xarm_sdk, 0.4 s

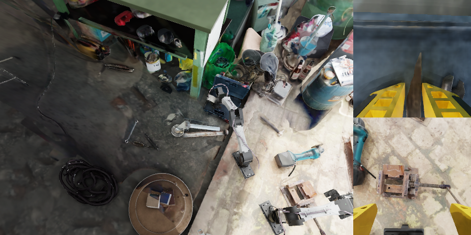R 271 -242 374, 44 0 -90, 3 -100 1, 94. L 58 787 -13, -10 31 -95, 74 66 14, 20. Camera -633 -22 1775, 17 41 -90, 93 -38 0
right.set_servo_cartesian([271.3, -242.1, 373.7, 179.2, -26.2, 1.8])
right.set_gripper_position(850)
left.set_servo_cartesian([58.0, 786.7, -13.4, 171.6, -16.9, 134.4])
left.set_gripper_position(177)

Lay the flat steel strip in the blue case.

right.set_servo_cartesian([271.4, -242.1, 374.0, 179.2, -26.3, 1.8])
left.set_servo_cartesian([59.4, 787.1, -12.0, 171.5, -16.4, 134.5])
left.set_gripper_position(304)
